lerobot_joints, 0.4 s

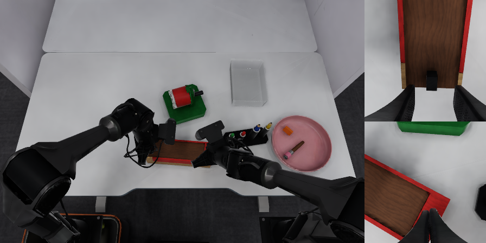R joints 51 89 -39 -40 21 58, 247 -89 103, 45 21 -87, 43 -90 0, 0. L joints -35 104 -66 -1 57 57, 259 105 104, 0 0 -100, -100 7 0, 38. Camera -4 -4 876, 41 0 -91, 0 -100 0
{"right_j1.pos": 50.8, "right_j2.pos": 89.2, "right_j3.pos": -38.6, "right_j4.pos": -39.7, "right_j5.pos": 21.2, "right_j6.pos": 58.4, "right_grip.pos": 0, "left_j1.pos": -34.8, "left_j2.pos": 104.1, "left_j3.pos": -66.0, "left_j4.pos": -0.7, "left_j5.pos": 56.9, "left_j6.pos": 57.1, "left_grip.pos": 38}

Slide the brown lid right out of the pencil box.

{"right_j1.pos": 50.8, "right_j2.pos": 89.2, "right_j3.pos": -38.6, "right_j4.pos": -39.7, "right_j5.pos": 21.2, "right_j6.pos": 58.4, "right_grip.pos": 0, "left_j1.pos": -35.0, "left_j2.pos": 104.5, "left_j3.pos": -66.3, "left_j4.pos": -0.7, "left_j5.pos": 56.9, "left_j6.pos": 57.1, "left_grip.pos": 37}
